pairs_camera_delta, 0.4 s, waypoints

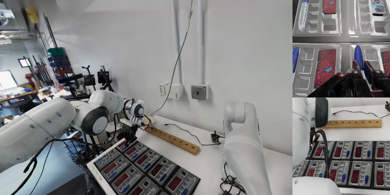R -145 353 890, -34 93 -14, -70 -15 70, 14. Camera 644, -16 -93 -34

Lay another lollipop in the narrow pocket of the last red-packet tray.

position x=+1 y=-7 z=+2 rotation rx=+0.4 ry=+0.6 rz=-0.2 grip=-14
